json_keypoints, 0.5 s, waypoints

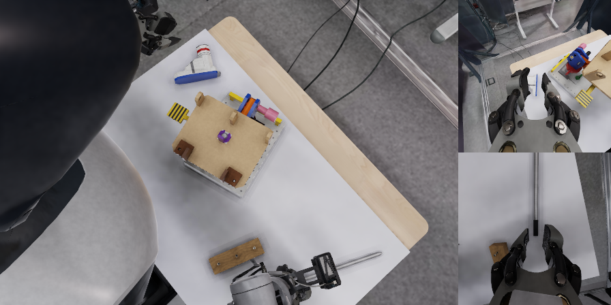R 248 -309 53, 43 -17 -88, -38 -92 -1, 28. L 374 269 250, 80 -37 -47, -42 -91 0, 22. Camera 142 -192 1115, 17 20 -96, 76 -65 0
{"right": {"points": [196.0, -287.8, 159.1, 257.1, -286.5, 53.0, 238.7, -330.7, 52.8]}, "left": {"points": [277.6, 313.6, 306.3, 365.0, 249.7, 250.4, 382.7, 287.6, 250.5]}}

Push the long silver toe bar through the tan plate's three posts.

{"right": {"points": [144.6, -266.0, 118.3, 235.4, -277.3, 37.3, 217.9, -319.7, 36.6]}, "left": {"points": [277.6, 313.5, 306.4, 364.8, 249.2, 250.4, 382.9, 288.1, 250.5]}}
